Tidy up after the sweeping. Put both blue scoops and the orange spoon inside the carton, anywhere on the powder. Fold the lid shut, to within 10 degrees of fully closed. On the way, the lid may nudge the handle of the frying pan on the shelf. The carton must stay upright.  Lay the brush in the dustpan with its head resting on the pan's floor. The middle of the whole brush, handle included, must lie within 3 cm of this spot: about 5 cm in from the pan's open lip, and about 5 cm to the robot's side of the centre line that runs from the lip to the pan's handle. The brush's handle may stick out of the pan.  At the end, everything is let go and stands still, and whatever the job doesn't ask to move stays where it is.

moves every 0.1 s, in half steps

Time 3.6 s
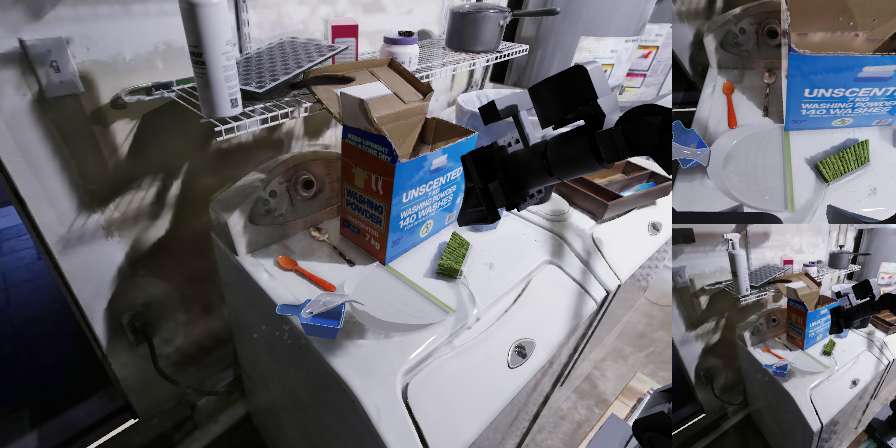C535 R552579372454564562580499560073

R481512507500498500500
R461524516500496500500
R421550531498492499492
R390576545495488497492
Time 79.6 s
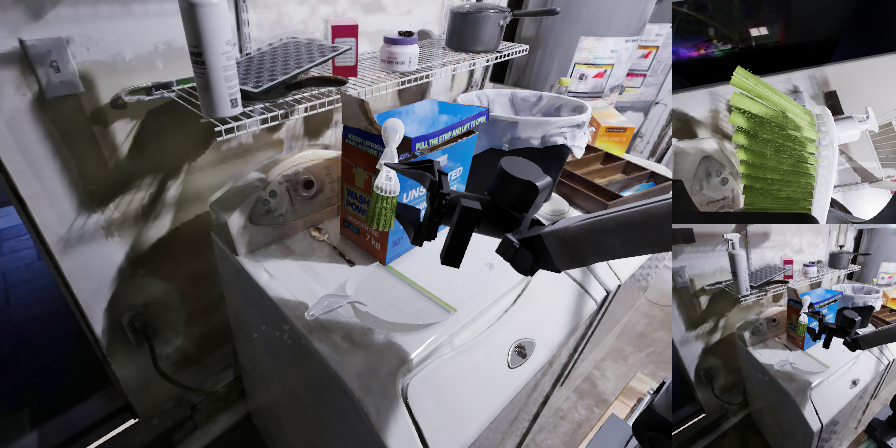C535 R516572385403487523516402512055

R495528514
R495530514
R495526512
R498520509
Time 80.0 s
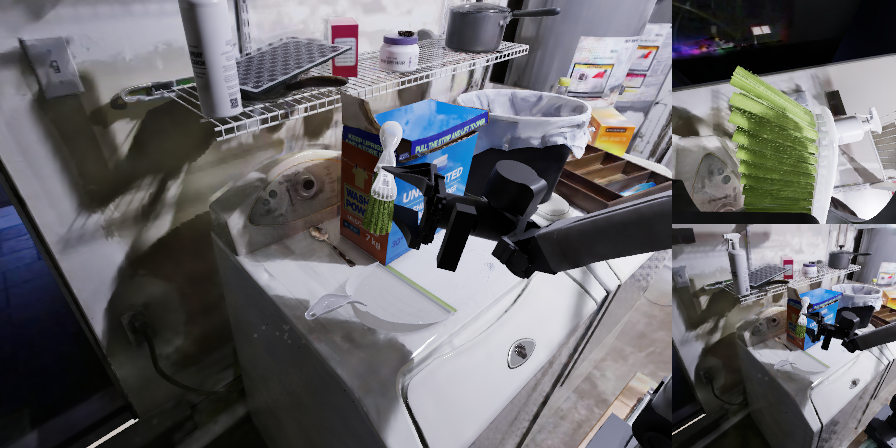C535 R515575386403488523515402510055

R500514506
R501508504
R501508504
R501506502
R501506502
R500506500
R500506500
R500506500
R500504500
R501506502
R500506500
R500504500
R500504500
R500504500
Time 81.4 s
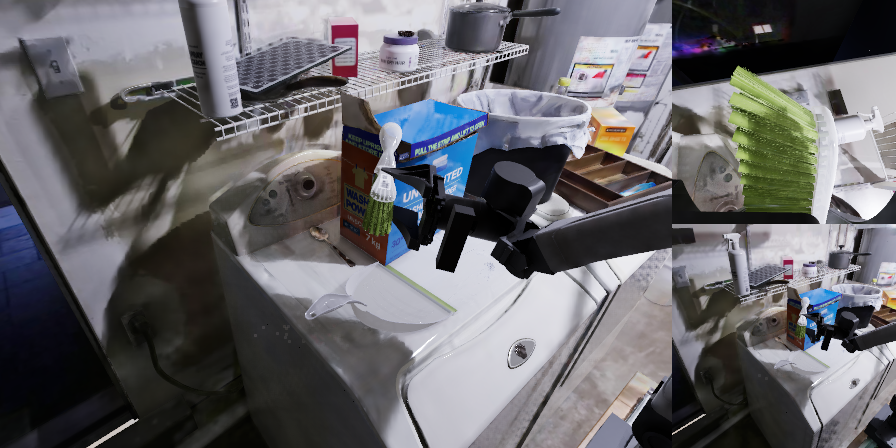C535 R515575387403488523514402511055

hold
hold
hold
hold
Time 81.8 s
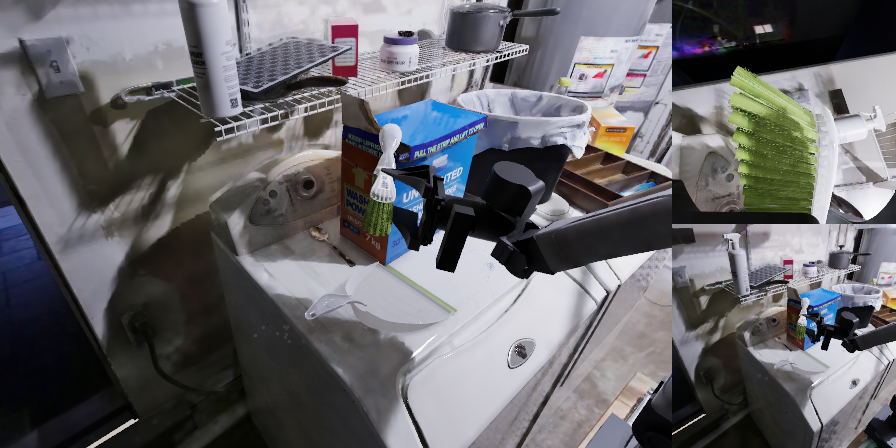C535 R515576387403489523514402511055

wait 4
R502484493502502501490
R502468485505504503490
R503462481505506503490
R505458480505508503490
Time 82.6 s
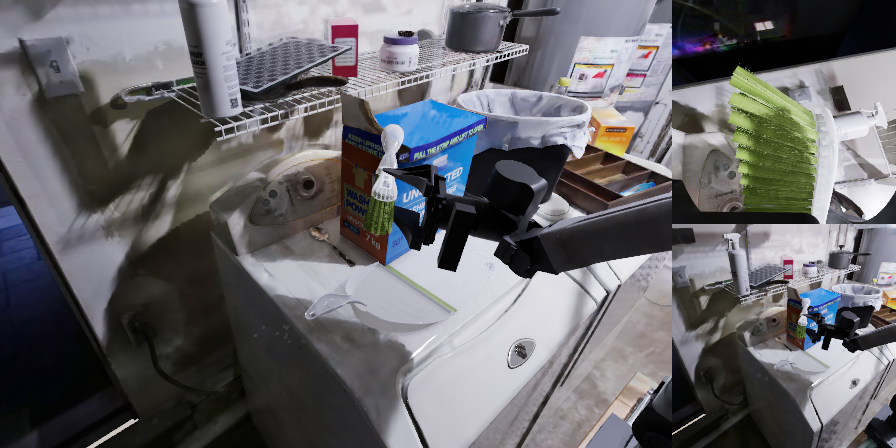C535 R516575386404490525513402513055

R503452479507508502490
R505448478509510502490
R507444478511512501490
R509440479513514503490
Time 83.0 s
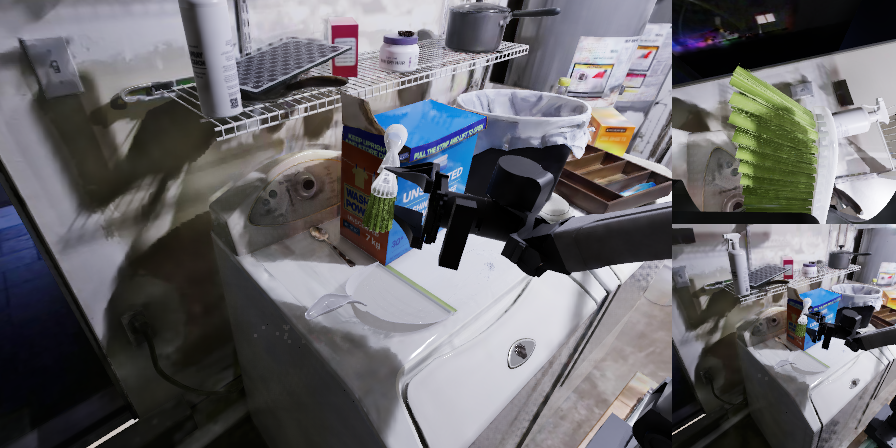C535 R516573384405493529512402516055

R511440480515516500490
R514444484514518498490
R519446487513522495490
R520446489511524493490
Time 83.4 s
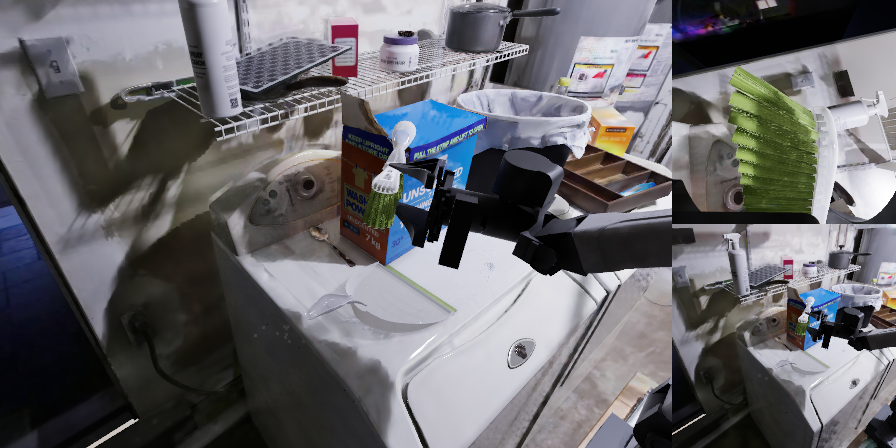C535 R518571381407497537510402517055

R523450492508526490490
R524450496508526490490
R525450500506526490490
R525450502502526491490
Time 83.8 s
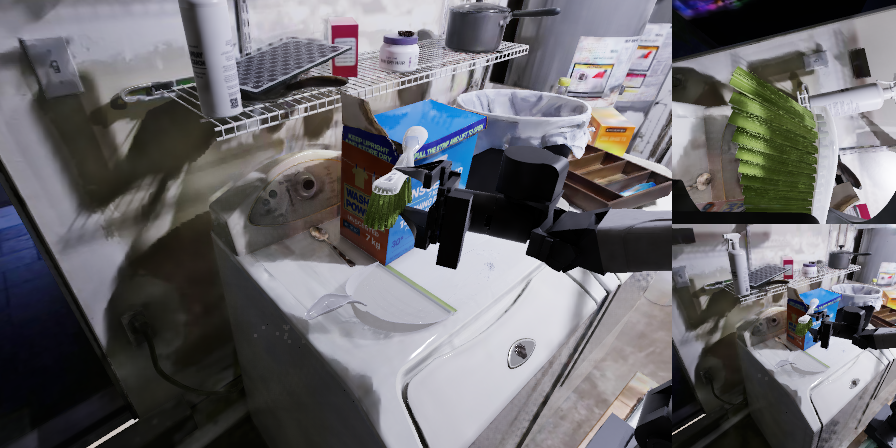C535 R521572380412507547504402522055

R523458502497524490490
R521466503494524491490
R521474501488524493490
R520484499482522494490
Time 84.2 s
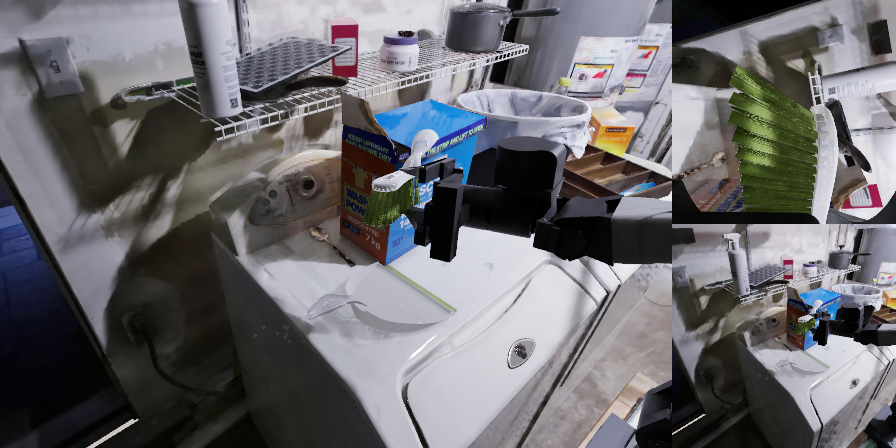C535 R523573381419518555499404529055

R522500496470524495490
R521508492464526497490
R518518489452530500490
R513534488443534503490
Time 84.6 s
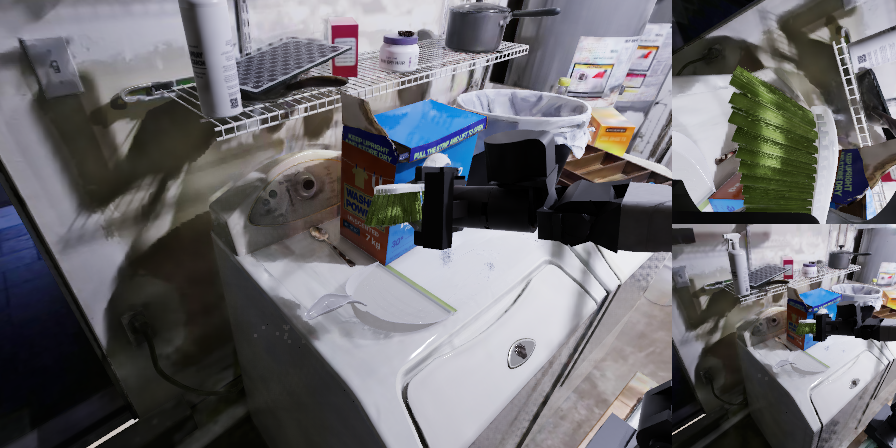C535 R527580379428535560500414551055

R514562490430542502490
R515586488419546500490
R517602485413554498490
R519606485409560499490
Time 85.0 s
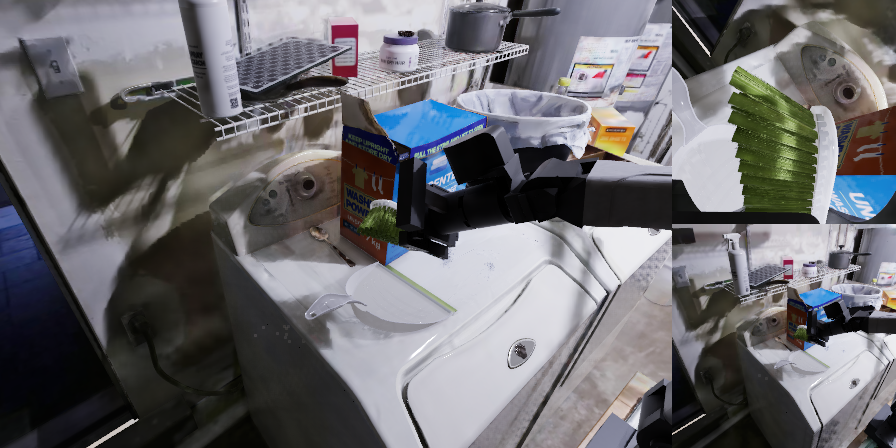C535 R529596378443562554513442581055

R519602487412566496490
R522596490415570491490
R518582491424568487490
R512570489430564485490
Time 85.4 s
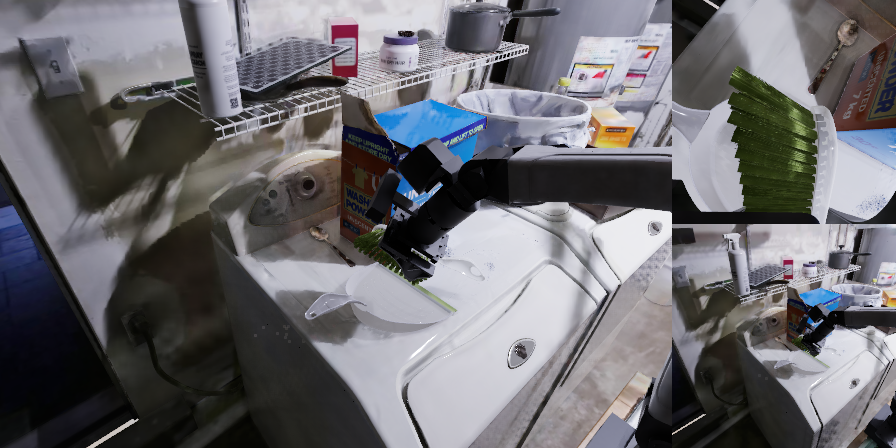C535 R533614378468587537541478588055

R507554486440556485490
R504544484448550483490
R500536485456542483490
R499534488461538483490
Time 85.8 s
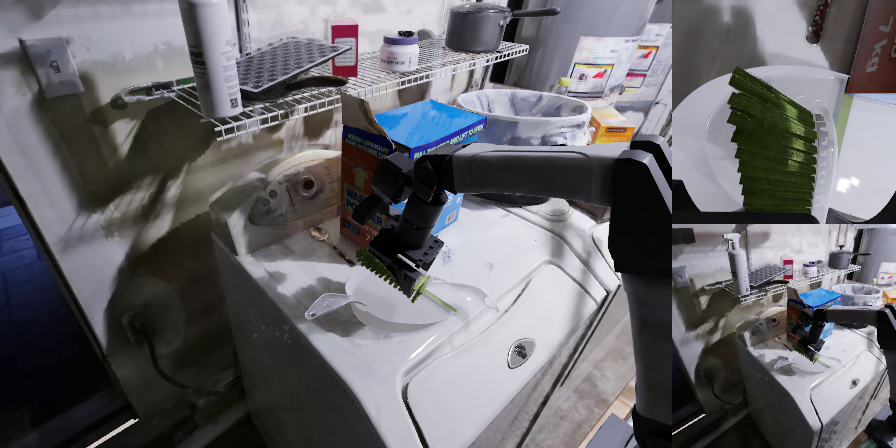C535 R534624377488598517562494578055

R497532490467530486490
R498530492474526486490
R495526495479520491490
R489524499486514493490
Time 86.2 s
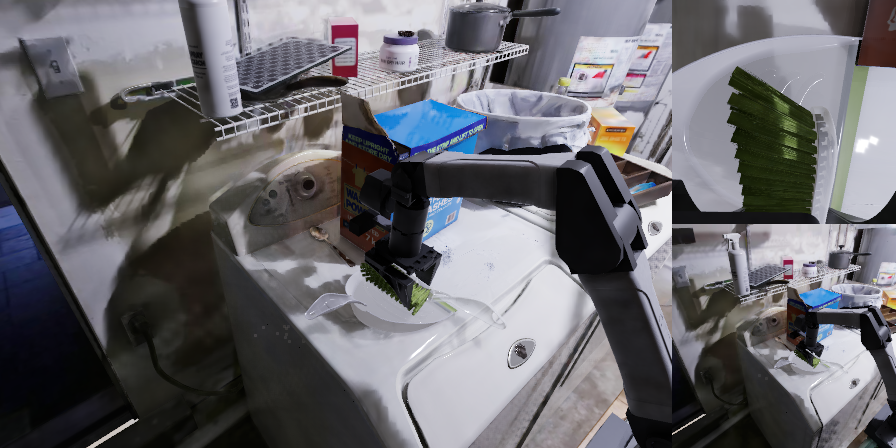C535 R536630375500600503573498569055

R486524504491510498490
R486526508494506502490
R485516512
R481506515502498508490
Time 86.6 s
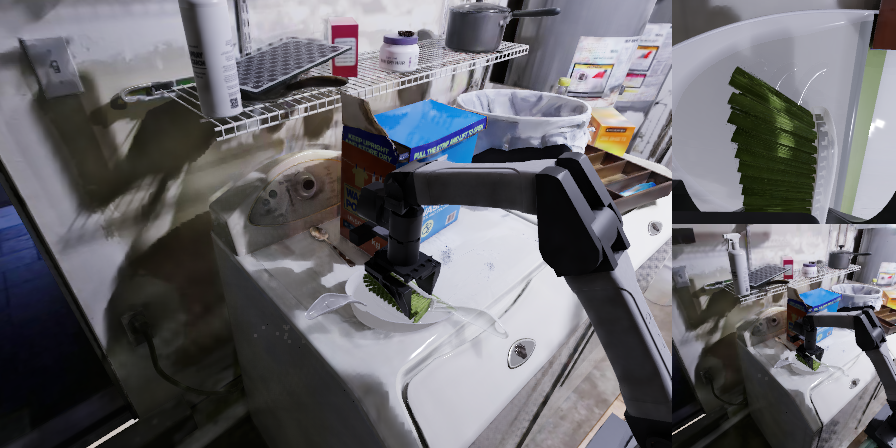C535 R537634373505600498576498565055

R480496518504498509490
R479496516504496509490
R479498516504496509519
R479498516504496509519
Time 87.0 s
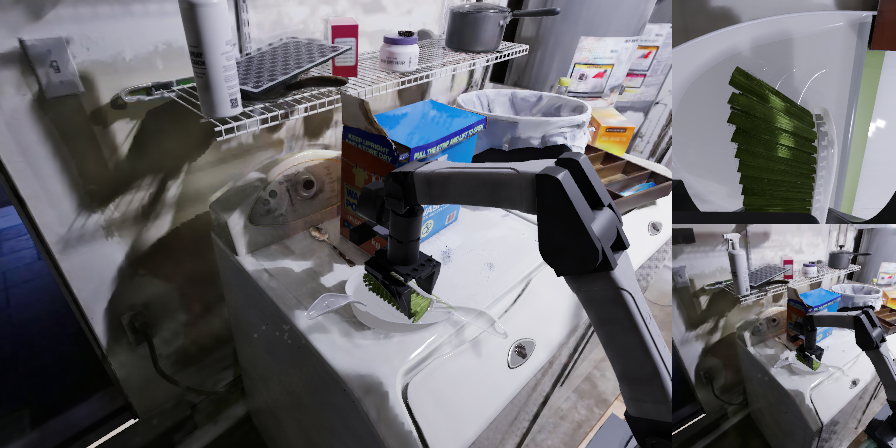C535 R536634374504600498576498565064

R481498515504496509518
R485500512504496507500
R490504509
R495504505
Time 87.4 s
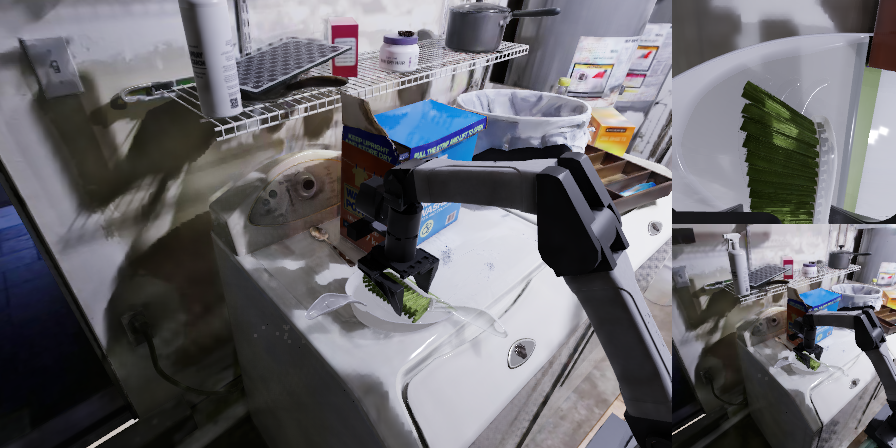C535 R534634375501600499576500565074

R499502502
hold
hold
hold
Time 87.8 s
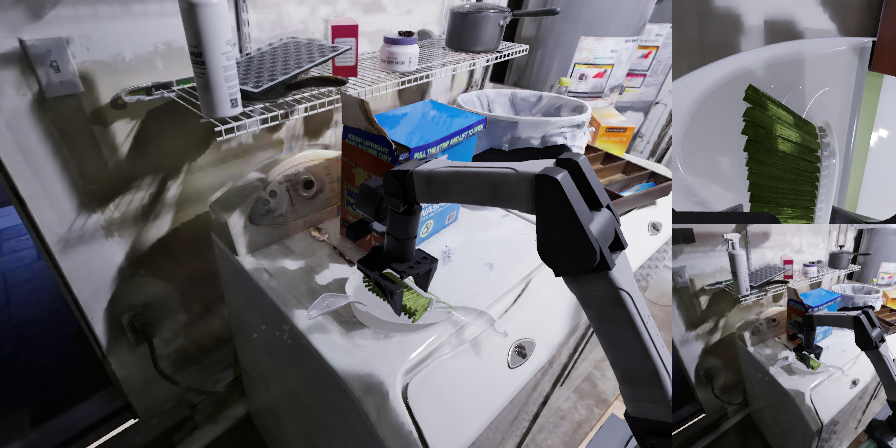C535 R534634375500600499575500566074

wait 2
R502476499502500501500
R503452497
R508410492510500508500
R513374486516500512500
R526348474524500521500
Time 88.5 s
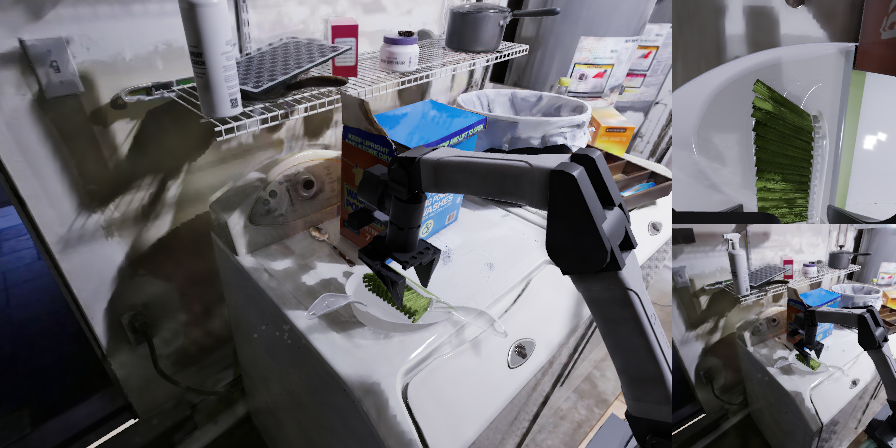C535 R534625375497600503575500566074

R535334466532502527500
R543354460534502526500
R544382464531502525500
R536422472526502520500
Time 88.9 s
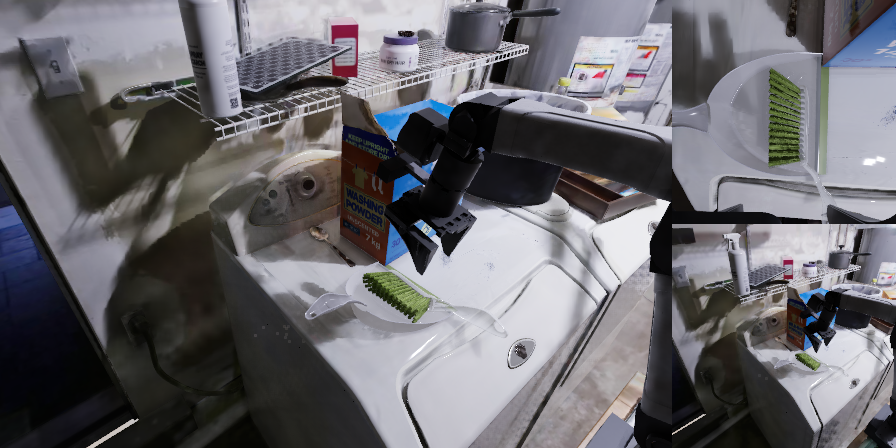C535 R540602369481596520575501566074

R532448479523502517500
R522474490515502511500
R514486496510500506500
R507492502507500502500
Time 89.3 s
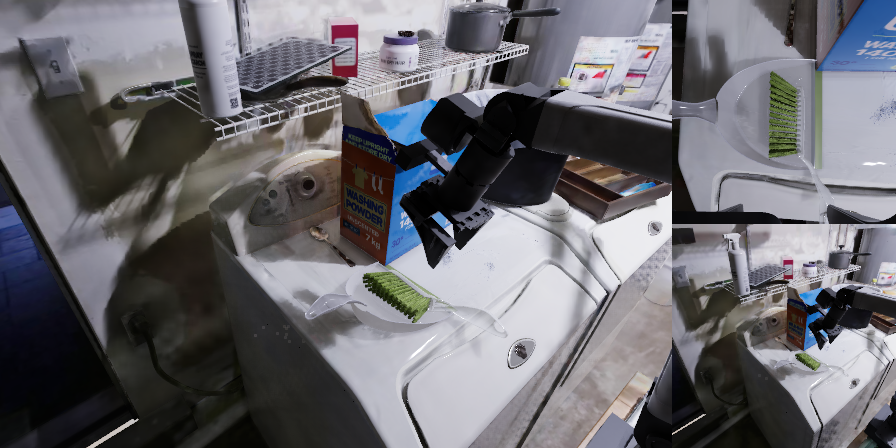C535 R542597368476593526575501566074

R506496500
R508496498
R509498496
R509496496
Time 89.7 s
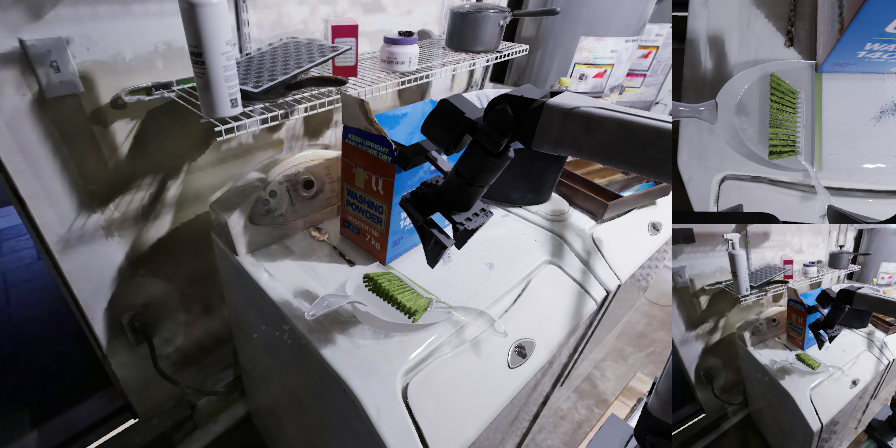C535 R542598368475593526575501566074

R508494498
R504492501
R502496501
hold
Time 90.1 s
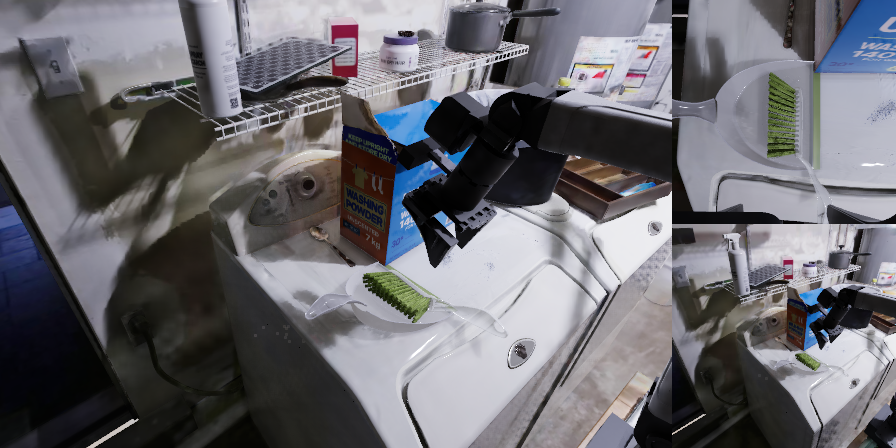C535 R543597367475593527575500566074

hold
hold
hold
hold
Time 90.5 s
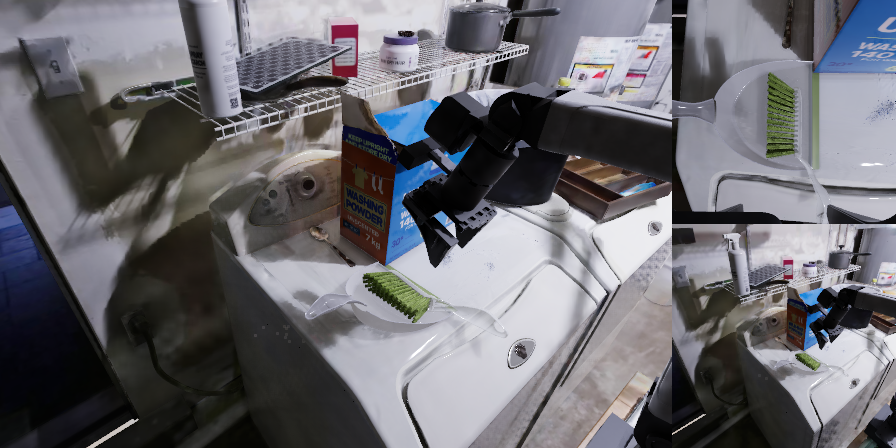C535 R543597368476593528575500566074

hold
hold
hold
hold
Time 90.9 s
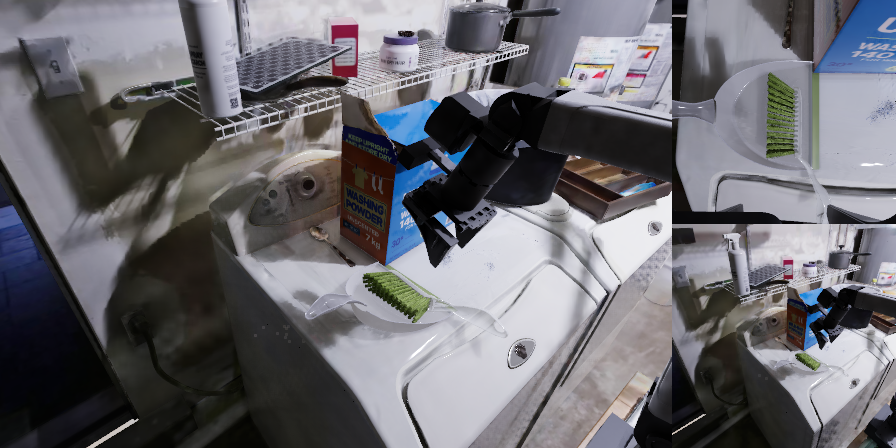C535 R543597368475593528575500566074

hold
hold
hold
hold
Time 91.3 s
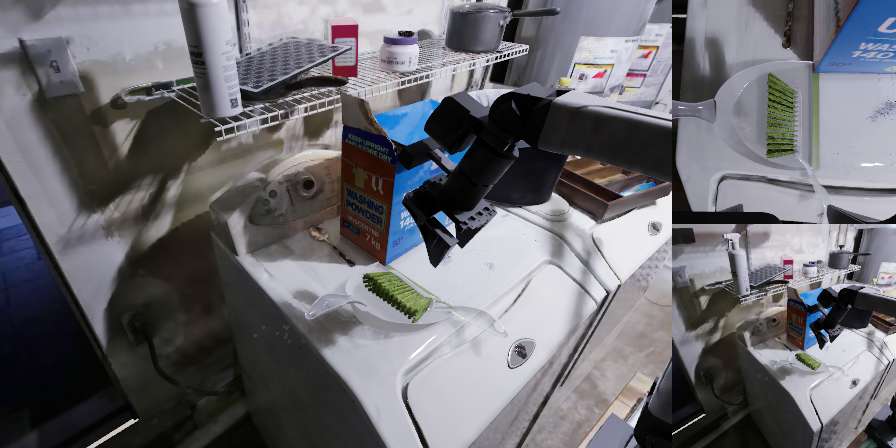C535 R543597368475593528575500566074

done
